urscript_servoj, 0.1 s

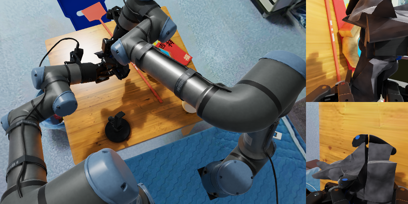R joints -66 -111 -87 -63 119 19, 607 11 244, -6 50 -87, 11 -86 -50, 57. L joints -77 -101 -112 -67 31 11, 551 6 230, 11 -86 -50, 6 -49 87, 39. Camera 79 28 1046, 33 -12 -94, -35 -94 0
servoj([-1.1550, -1.9342, -1.5115, -1.0949, 2.0707, 0.3232]) # right
rq_move(90) # right
servoj([-1.3447, -1.7625, -1.9562, -1.1746, 0.5356, 0.1940]) # left
rq_move(141) # left

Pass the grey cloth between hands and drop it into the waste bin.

servoj([-1.1550, -1.9342, -1.5115, -1.0948, 2.0719, 0.3232]) # right
rq_move(189) # right
servoj([-1.3445, -1.7621, -1.9559, -1.1785, 0.5358, 0.1954]) # left
rq_move(254) # left
